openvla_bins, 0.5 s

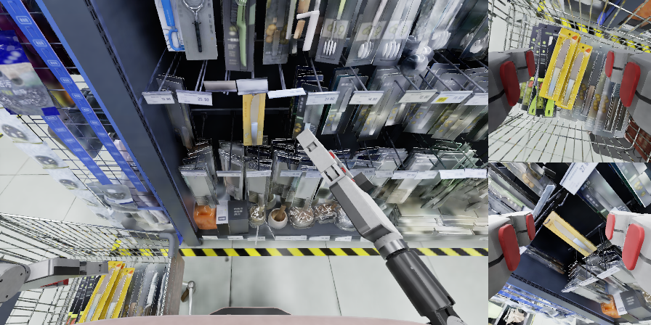R 187 -42 598, -26 -68 68, 65 40 64, 106. L -532 376 778, -4 43 90, 97 -20 14, 106. Base. Camera 1508, -2 -64 -77

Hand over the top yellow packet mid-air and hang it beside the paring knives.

129 146 150 128 128 128 255 129 146 150 128 128 128 255 128 128 128
